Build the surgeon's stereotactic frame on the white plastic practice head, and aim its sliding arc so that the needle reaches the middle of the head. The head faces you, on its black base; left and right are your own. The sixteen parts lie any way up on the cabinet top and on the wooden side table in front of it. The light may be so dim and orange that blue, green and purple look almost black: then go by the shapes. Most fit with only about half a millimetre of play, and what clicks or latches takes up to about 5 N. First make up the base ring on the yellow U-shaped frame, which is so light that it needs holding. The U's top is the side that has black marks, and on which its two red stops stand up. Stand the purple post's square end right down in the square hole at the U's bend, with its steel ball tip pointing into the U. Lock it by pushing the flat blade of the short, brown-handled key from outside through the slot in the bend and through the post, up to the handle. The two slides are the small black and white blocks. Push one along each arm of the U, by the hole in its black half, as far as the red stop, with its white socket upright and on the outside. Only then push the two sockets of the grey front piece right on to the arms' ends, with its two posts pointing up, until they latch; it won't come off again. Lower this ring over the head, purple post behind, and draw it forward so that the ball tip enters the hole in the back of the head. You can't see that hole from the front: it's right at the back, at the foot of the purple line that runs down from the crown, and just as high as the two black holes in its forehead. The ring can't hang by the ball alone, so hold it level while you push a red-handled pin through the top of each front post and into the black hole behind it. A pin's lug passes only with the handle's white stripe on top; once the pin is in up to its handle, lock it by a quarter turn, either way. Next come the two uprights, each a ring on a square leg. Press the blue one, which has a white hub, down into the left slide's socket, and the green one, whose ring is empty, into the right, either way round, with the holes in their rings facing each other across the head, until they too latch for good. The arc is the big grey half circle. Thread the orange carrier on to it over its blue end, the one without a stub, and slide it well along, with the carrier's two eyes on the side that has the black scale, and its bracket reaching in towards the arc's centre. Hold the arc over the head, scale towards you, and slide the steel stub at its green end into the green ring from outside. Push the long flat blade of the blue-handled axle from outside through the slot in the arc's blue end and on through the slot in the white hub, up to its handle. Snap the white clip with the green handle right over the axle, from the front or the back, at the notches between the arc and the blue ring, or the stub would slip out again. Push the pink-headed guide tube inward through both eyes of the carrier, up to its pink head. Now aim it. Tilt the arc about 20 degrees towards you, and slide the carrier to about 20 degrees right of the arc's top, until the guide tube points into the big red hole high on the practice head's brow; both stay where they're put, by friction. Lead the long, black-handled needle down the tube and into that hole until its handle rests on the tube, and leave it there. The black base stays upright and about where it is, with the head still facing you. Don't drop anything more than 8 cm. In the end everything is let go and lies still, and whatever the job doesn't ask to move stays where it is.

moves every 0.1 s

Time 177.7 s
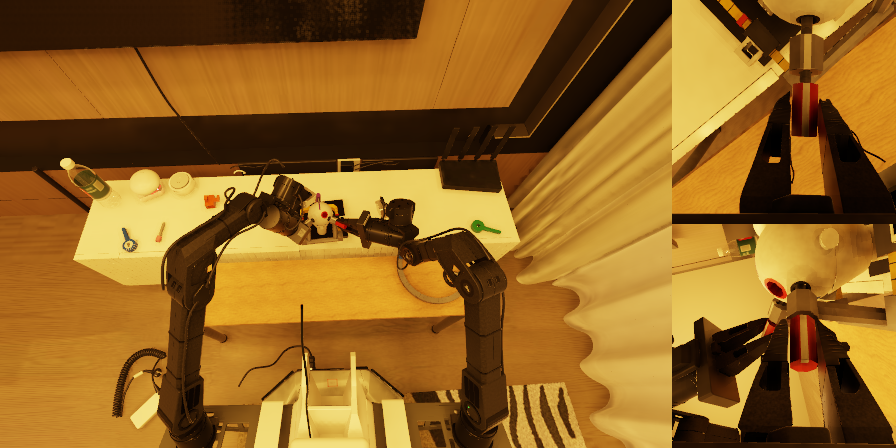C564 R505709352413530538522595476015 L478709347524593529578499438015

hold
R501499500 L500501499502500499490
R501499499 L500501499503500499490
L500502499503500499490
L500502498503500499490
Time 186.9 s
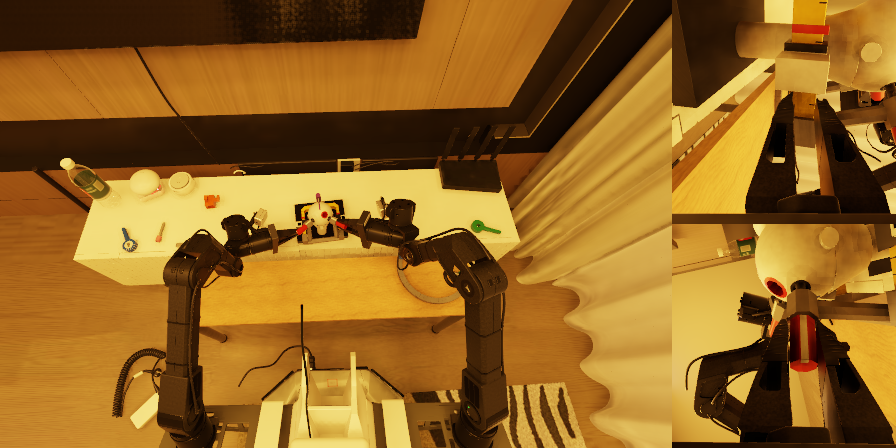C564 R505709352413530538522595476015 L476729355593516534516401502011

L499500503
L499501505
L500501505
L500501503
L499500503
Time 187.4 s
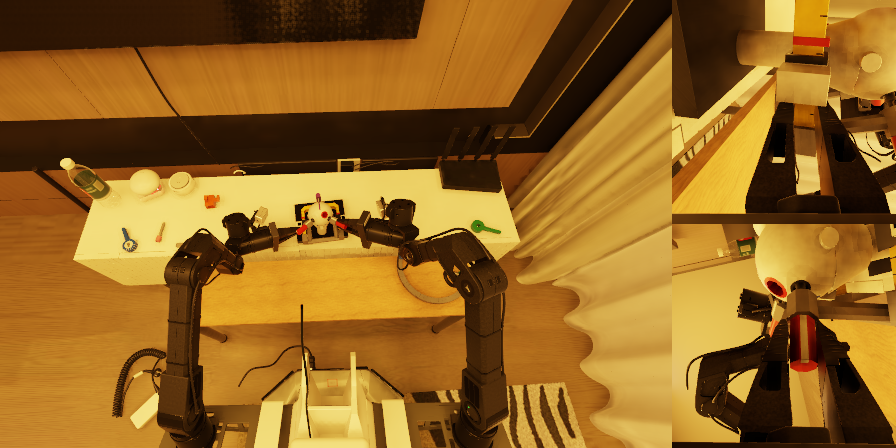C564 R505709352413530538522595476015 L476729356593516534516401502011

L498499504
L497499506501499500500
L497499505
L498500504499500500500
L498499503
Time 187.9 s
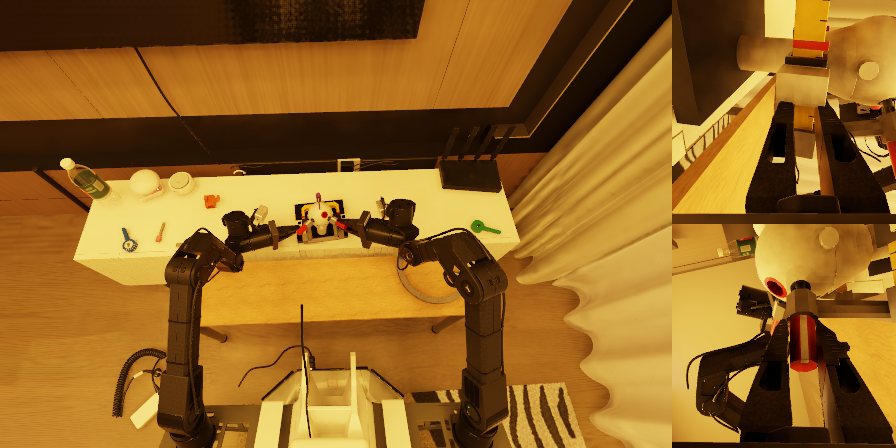C564 R505709352413530538522595476015 L476729358593516533516401503011

L498499503
L499500500
L500500499
hold
hold
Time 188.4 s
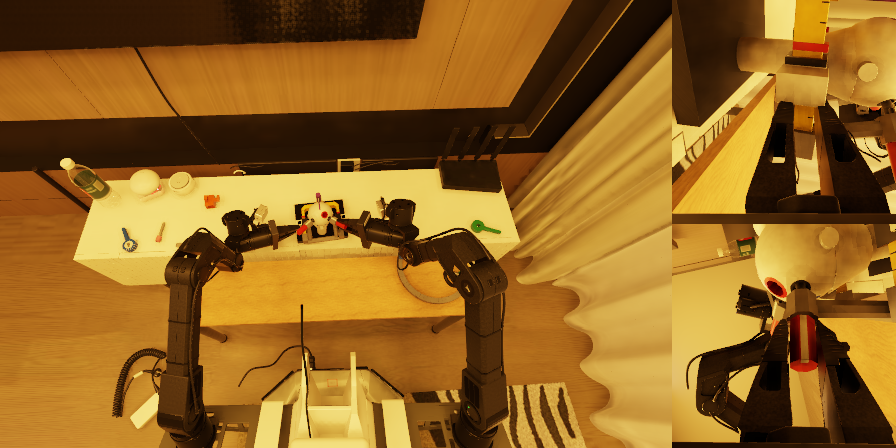C564 R505709352413530538522595476015 L476729358593516533516401503011

hold
hold
L498499503
L497499505
L497499506
L497499506
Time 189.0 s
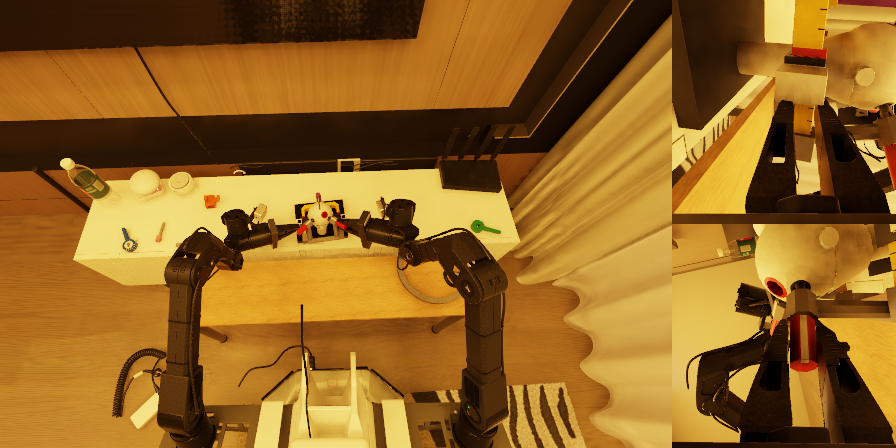C564 R505709352413530538522595476015 L475728359593516533516401503011

L498500505
L498500504
L498500504
L499500501
L500500498
hold
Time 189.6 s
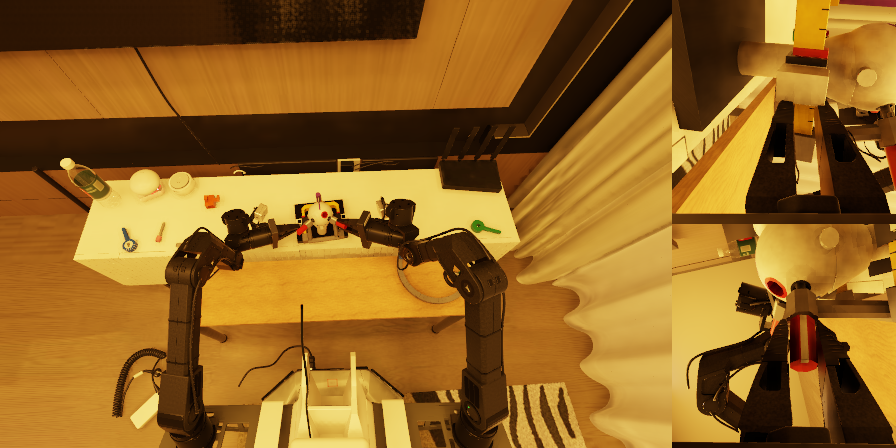C564 R505709352413530538522595476015 L475729359593516533516401503011

hold
hold
hold
R500500500500500500514
R500500500500500500513
R500500500500500500510
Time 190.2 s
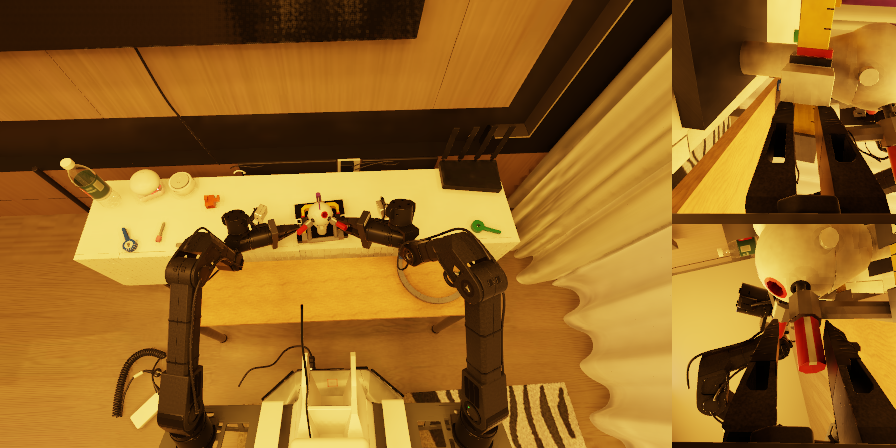C564 R505709352413530538522595476026 L475729358593516534516401503011

hold
hold
hold
R503499499 L494499496
R505498498 L488498493
R508497497 L476497490
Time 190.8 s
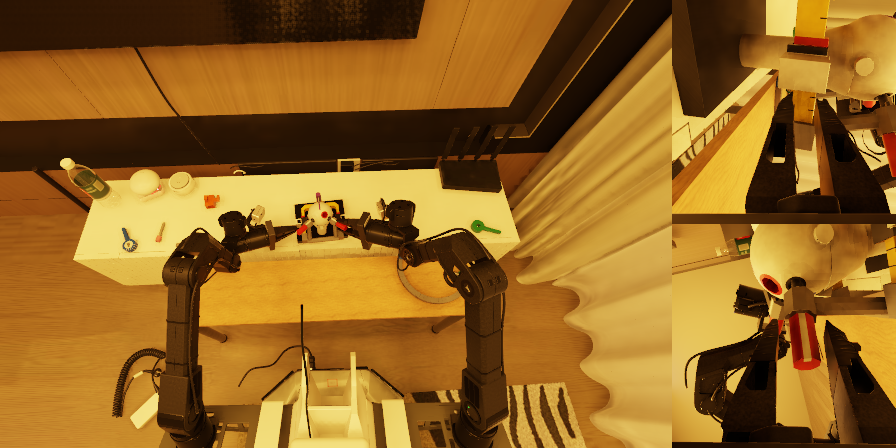C564 R505710351412531537522594475026 L472728356593515533515401503011

R510495497 L468497487
R511494498 L462498491502499502540
R510493498 L461500495503497504540
R509493498 L461500498504496505528
R509494498 L462501501506496506509
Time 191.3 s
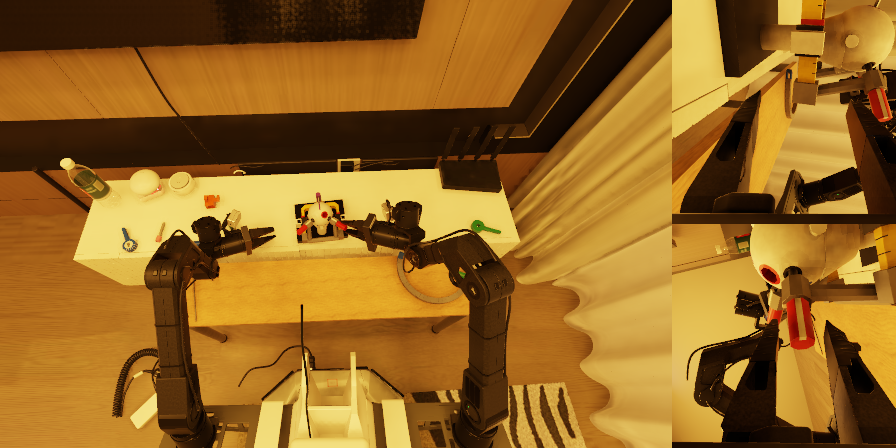C564 R509709349412531537522594474026 L455727353591518537520402499052

R510494499 L462503506507495507500
R510494499 L462504507507495507500
R512496501501501499526 L462504507507495508500
R514498503500503498526 L462504509508495509500
R514500504500503497514 L464503510508495508500
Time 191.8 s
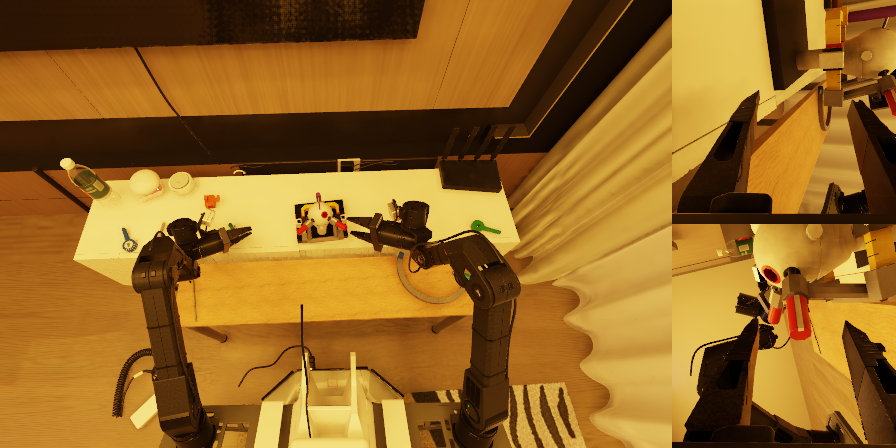C564 R513708349413532538523594474051 L437729356585525547534407488053

R513502504500504497500 L463503510508495509500
R513502506500504496500 L462505509508495510500
R511502505500504497500 L464506508506495509500
R511502506500504497500 L464506507506496509500
R511502507500504496500 L463506506507496510500
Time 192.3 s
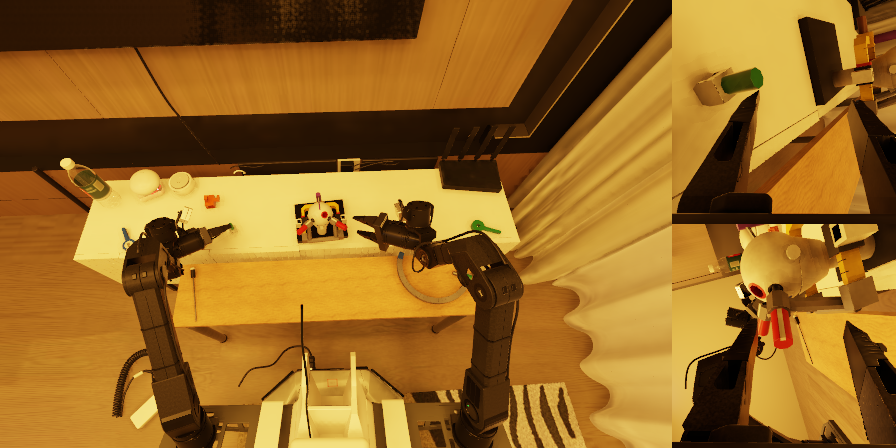C564 R518711351417537543526592471052 L419730360576531557550416478053

R511502507500504496500 L463506506506495509500
R513504508500505496500 L463506504506495509500
R515505511500506495500 L461507503506496510500
R517506512499507494500 L460507502506496511500
R520509513499508492500 L460506500505496510500
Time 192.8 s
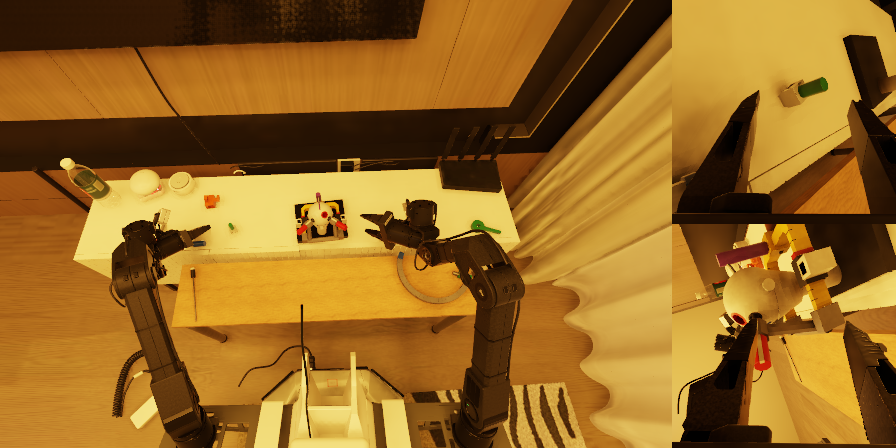C564 R524715355426545549532589466052 L401732361566536566565430472053

R523511514499509491500 L461505498505496510500
R523511514499509491500 L461505497505496510500
R524512513498509490500 L461505496504496510500
R525514512498508490500 L460506494504496510500
R525513512498508490500 L460505493504496510500
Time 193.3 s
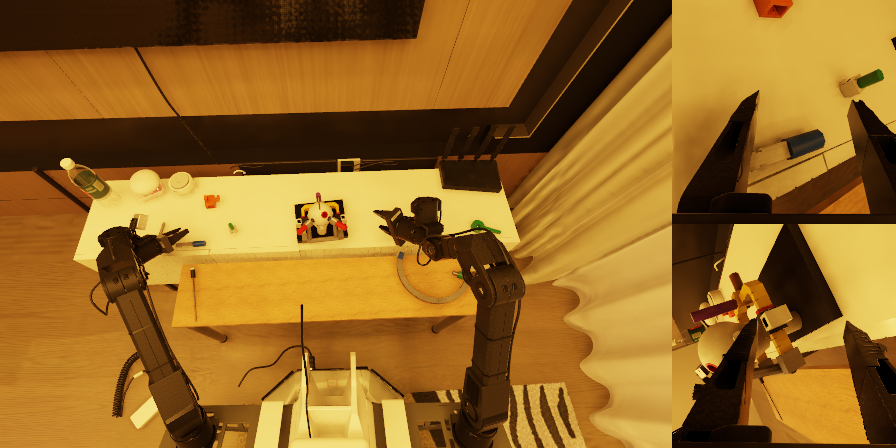C564 R535721361442558557540582459052 L383734359555541573579446471053

R526513511498509490500 L461505491504497511500
R525513510497509490500 L462504490504497511500
R525513509497508490500 L462504489504497510500
R526512509498508490500 L462504488503497510500
R527511508498508490500 L462504487503497510500
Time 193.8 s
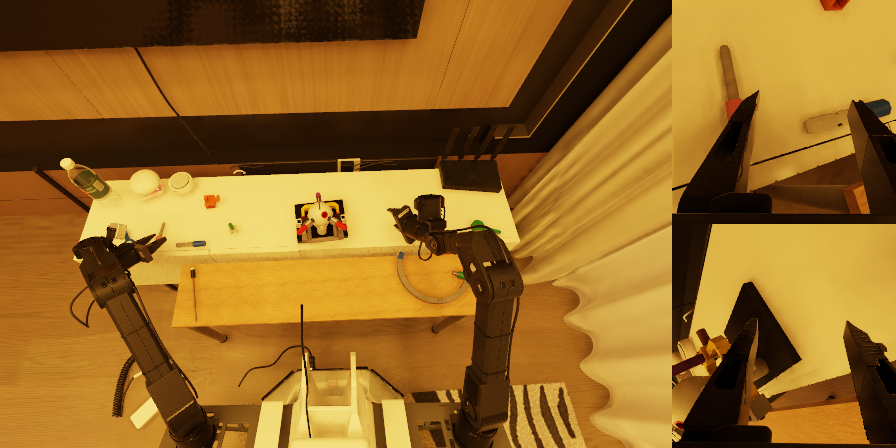C564 R547727365462569562547572449052 L365735354544545578589464471053

R527511507497508490500 L463503486503497510500
R527510506497507490500 L463504485503497510500
R528509506497507489500 L463504484503497510500
R528509505497508489500 L464503484503497511500
R528509504497507490500 L464505484502497511500
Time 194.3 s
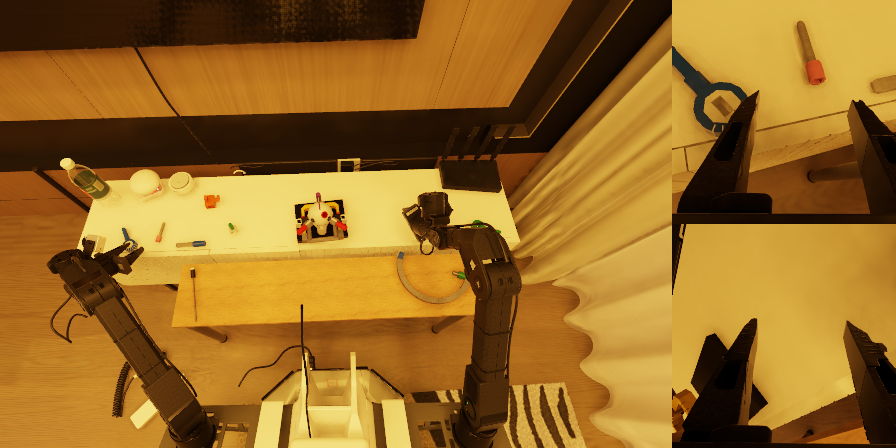C564 R560731368483577562552560439052 L348735347532547582595483474053

R528509503497507490500 L463506484502498512500
R529508503497507489500 L463507485502497511500
R532508501496508487500 L471512495501497509500
R537508500495509486500 L481517507501498508500
R526506500497506491500 L492513509500499504500
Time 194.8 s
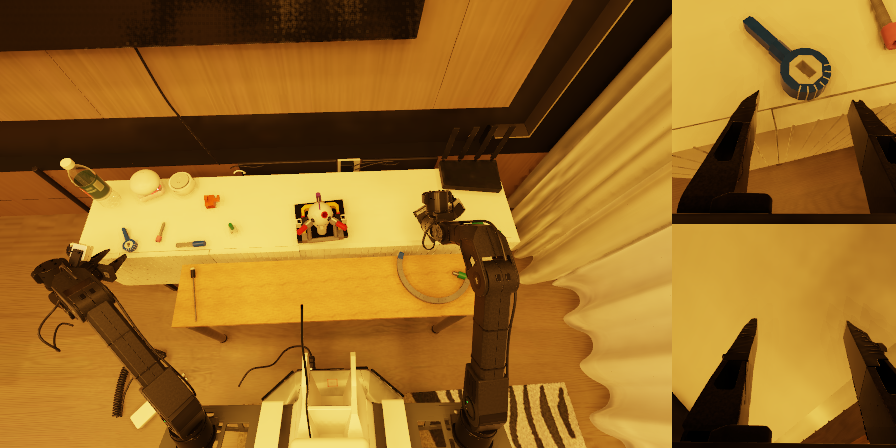C564 R574735368507581558554546429052 L334739344520549585597500478053

R527505500497506490500 L499507504
R534505498495508486500 L499502501
R525503499496506490500
R525503498496505490500
R533502496495507487500
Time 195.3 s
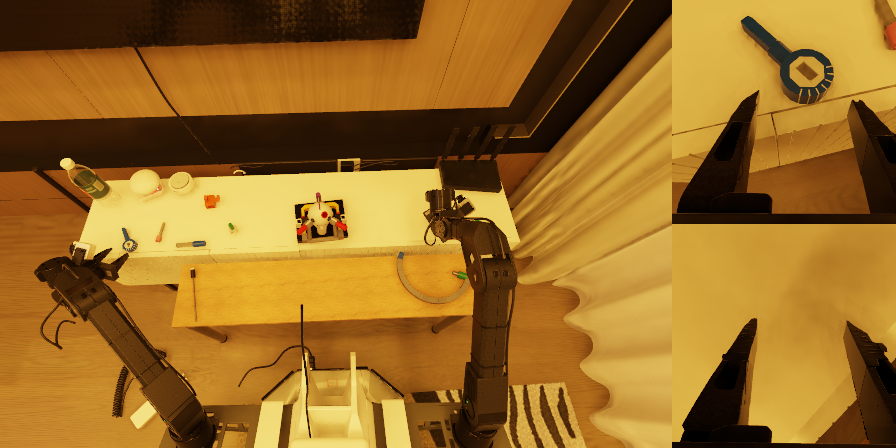C564 R585737368526582552554532422052 L335740345520550585597500477053

R525502498497505491500
R526502497496505490500
R532501494494507487500
R525501496496505491500
R522501497497504492500
